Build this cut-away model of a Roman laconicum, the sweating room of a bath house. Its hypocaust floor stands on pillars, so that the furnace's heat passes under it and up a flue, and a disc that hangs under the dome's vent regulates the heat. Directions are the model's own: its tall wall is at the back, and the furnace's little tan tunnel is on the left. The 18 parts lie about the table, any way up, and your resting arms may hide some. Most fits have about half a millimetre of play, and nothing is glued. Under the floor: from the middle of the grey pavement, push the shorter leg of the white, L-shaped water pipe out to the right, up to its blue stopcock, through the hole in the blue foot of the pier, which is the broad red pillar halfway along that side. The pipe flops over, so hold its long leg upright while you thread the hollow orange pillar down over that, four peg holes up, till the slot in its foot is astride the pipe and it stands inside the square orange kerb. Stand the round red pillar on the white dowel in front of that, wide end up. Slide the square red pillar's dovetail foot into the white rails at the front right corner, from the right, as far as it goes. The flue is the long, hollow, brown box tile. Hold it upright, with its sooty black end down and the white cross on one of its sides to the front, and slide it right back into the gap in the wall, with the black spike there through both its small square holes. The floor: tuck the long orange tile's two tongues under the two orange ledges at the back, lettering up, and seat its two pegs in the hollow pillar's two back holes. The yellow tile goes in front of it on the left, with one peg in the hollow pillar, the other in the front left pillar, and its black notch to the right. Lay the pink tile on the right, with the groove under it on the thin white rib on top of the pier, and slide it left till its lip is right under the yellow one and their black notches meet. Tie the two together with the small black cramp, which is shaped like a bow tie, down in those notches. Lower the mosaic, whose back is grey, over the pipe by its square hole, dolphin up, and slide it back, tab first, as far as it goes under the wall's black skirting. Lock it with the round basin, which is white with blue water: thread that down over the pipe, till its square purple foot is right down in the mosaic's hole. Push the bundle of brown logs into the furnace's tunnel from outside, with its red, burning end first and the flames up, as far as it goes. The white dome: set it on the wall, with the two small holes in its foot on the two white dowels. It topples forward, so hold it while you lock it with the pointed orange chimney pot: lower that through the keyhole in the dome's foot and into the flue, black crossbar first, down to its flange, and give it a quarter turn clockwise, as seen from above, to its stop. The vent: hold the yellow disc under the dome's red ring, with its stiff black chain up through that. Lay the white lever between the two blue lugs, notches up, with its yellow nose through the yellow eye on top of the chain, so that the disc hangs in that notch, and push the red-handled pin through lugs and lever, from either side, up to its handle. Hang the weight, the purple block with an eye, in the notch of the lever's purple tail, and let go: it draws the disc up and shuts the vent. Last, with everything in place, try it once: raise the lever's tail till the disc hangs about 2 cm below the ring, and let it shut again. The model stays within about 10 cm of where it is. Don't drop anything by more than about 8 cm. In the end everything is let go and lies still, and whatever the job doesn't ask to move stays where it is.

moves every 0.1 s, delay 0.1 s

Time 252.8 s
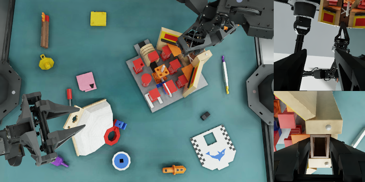C578 R553666319500600501589499545023 L476643265585546527464514592037

R505500503
R504501503
R504501503
R504501503
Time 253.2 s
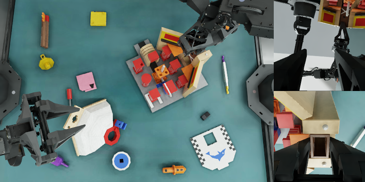C578 R554666319499600501589500545023 L476643265585546527464514592037

R504501503
R504500503
R504501503
R503500503
R503500503
R503501503
R503500503
R503500503
R503500502
R503500503
R504501502
R503500503
R503501503
R503500503
R503500503
R503501503
R503500503
R503500503
R503500503
R503500503
R503501503
R503500503501501500514
R503500503501501500512
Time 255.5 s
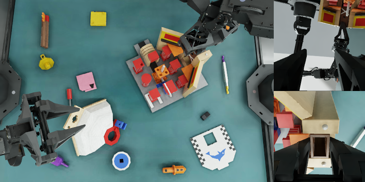C578 R554666319499600501589501546024 L476643265585546527464514592037

R503500503500501500510
hold
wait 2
R500491499
R499480498
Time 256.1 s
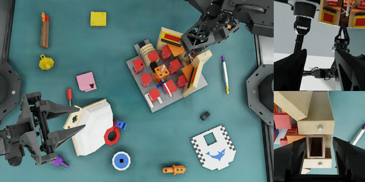C578 R555665320499600501589500545035 L476643265585546527464514592037

R499470502500503500536
R501463505500506500536
R505466515500517501522
R509470522499527501505
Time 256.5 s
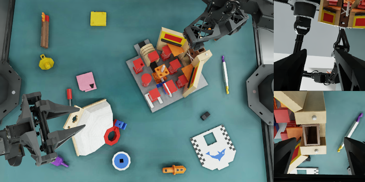C578 R557656322502600500593498536070 L476643265585546527464514592037

R514479529499534500500
R517487531499537499500
R518498532499538499500
R519507533499538499500
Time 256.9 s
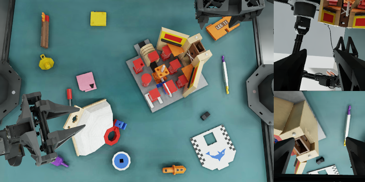C578 R565651333504600498599496491071 L476643265585546527464514592037

R520520533499538499500
R521532532498538498500
R524545529498538497500
R526552527497537497500
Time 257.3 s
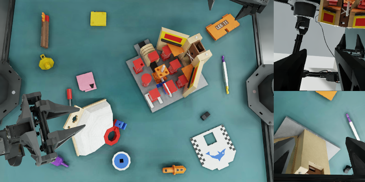C578 R573660346504600497583494444071 L476643265585546527464514592037

R523552520498531498500
R521548515498525498500
R513540507499516499500
R507535502498510499500
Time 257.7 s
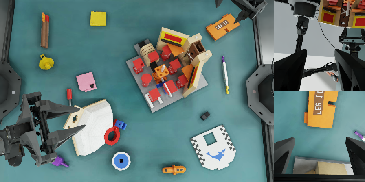C578 R582676352505600494559492420071 L476643265585546527464514592037

R502529498498505499500
R500526497498503499500
R499518496
R498510496
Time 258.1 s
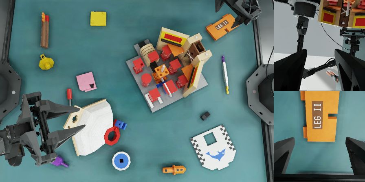C578 R583683353506600494556491417071 L476643265585546527464514592037

R498506496
R497504496
R498504496
R497504496
R497504496
R497504496
R497504497
R498504496
R497504497
R498504496
R498504496
R498504496
R497504496
R498503496
R497504496
R497504496
R497504497
R497504496
R498503496
R497503496
R497503497
R497504496
R497504496
R498513495
R498522494498500500500
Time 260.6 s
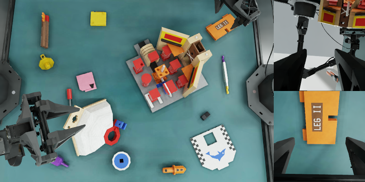C578 R584685353506600494555491417071 L476643265585546527464514592037

R498519495
R498518494
R499518495498500500500
R499518495
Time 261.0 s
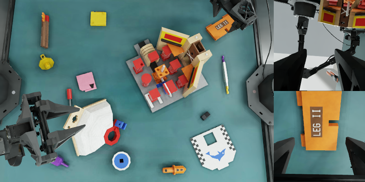C578 R584691352505600493555491417071 L476643265585546527464514592037

R499515495
R498513495
R498512495
R498512495
